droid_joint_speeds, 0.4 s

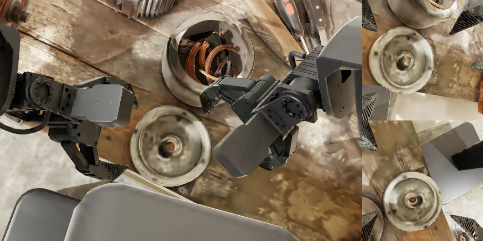R joints -130 -33 145 -128 -26 2 42, 294 -99 98, -16 13 -98, 47 88 4, 94. L joints -47 68 -76 -143 49 43 -10, 254 32 47, 9 -66 -74, -99 -15 1, 94. Camera 121 56 840, 23 -11 -97, 29 -94 17

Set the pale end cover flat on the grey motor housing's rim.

[0.06, -0.08, -0.03, -0.21, -0.50, 0.60, -0.31, 0.00, 0.00, 0.00, 0.00, 0.00, 0.00, 0.00, 0.00, 0.00]
